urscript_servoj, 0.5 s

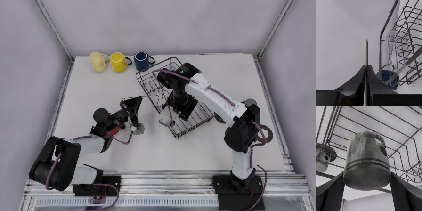R joints 44 111 112 -91 1 -104, 287 -74 191, 0 -1 -100, 52 86 -1, 59. L joints -19 78 17 65 39 73, 316 110 202, 53 -85 5, -20 -18 -96, 2. Camera -156 7 954, 51 3 -86, 0 -100 -3
servoj([0.7666, 1.9410, 1.9532, -1.5959, 0.0176, -1.8191]) # right
rq_move(80) # right
servoj([-0.3275, 1.3597, 0.2931, 1.1264, 0.6847, 1.2743]) # left
rq_move(250) # left

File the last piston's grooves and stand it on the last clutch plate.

servoj([0.7690, 1.9480, 1.9618, -1.5979, 0.0209, -1.8140]) # right
rq_move(201) # right
servoj([-0.3349, 1.0955, 0.2417, 0.7907, 0.3388, 0.9389]) # left
rq_move(255) # left
